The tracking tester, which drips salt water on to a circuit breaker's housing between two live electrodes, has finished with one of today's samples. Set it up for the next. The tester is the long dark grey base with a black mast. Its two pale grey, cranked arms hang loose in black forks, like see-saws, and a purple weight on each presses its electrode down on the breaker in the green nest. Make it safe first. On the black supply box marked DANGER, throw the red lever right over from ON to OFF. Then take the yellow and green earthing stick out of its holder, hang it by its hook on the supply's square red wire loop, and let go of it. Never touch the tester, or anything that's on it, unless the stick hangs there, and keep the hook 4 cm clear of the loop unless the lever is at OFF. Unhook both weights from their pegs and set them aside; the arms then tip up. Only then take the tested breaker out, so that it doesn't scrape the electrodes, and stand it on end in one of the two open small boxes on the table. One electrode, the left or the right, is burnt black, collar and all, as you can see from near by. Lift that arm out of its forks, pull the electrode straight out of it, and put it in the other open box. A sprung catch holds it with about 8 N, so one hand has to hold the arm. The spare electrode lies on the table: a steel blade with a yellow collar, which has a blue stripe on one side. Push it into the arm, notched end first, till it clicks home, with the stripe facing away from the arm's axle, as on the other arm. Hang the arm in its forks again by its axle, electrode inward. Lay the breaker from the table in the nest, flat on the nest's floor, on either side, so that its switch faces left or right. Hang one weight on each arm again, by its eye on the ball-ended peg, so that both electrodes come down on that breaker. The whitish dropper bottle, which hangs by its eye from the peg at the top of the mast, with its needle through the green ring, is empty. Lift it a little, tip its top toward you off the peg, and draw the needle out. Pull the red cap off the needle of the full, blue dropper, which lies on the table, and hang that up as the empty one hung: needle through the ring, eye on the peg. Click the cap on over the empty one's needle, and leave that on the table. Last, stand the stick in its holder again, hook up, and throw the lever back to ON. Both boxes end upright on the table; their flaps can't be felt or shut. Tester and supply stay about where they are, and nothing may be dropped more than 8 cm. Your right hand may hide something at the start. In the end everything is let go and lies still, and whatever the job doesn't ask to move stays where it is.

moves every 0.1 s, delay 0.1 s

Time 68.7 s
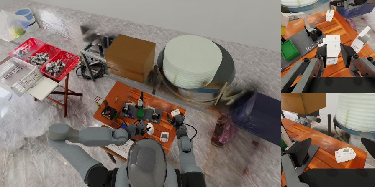C555 R562797417488527596599498513099e573792255 L512794383563560549561500421029e383717335

L500503500
Le501494502
Le501493502
hold
hold
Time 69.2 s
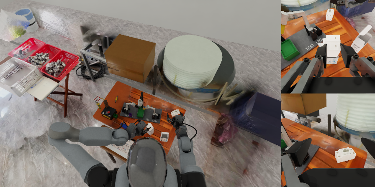C555 R562797417488527596599498513099e573792255 L512795383563560549561501421029e384716336

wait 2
L499501499500501499490
L498503499
L497503500
L498504500e502493503
L499505499e503492505
